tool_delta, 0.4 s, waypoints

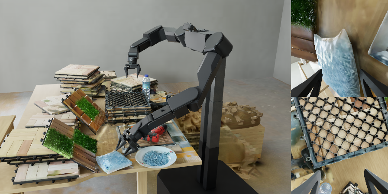R -99 629 2160, -6 91 -41, -99 0 14, 72. L -131 840 1445, -68 67 -30, 61 74 28, 61. Camera 878, 0 34 94, 100 0 0

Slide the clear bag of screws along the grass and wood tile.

R500500500500500500501 L499499500500500500492
